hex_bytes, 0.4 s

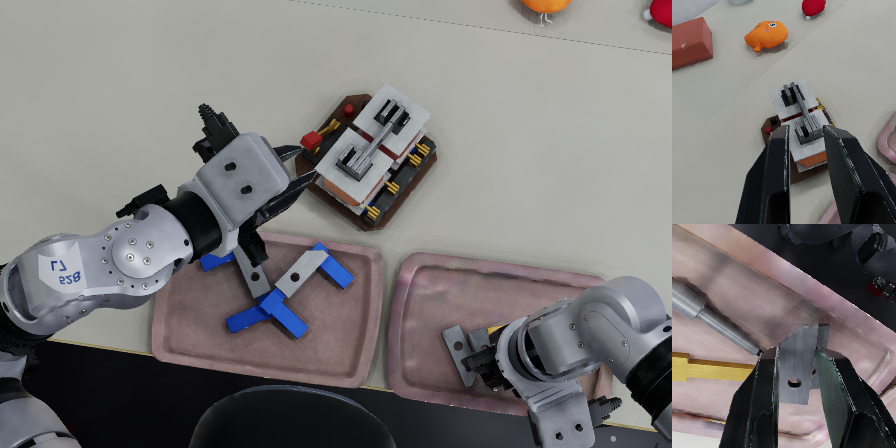R 153 877 80, -15 99 -5, -91 -15 -39, 20. L -32 722 233, 69 45 57, 57 14 -81, 19. Camera 916, 0 97 25, 100 0 0

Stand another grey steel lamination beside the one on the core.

7FE8047FD800800800FFF800800800800800800C22
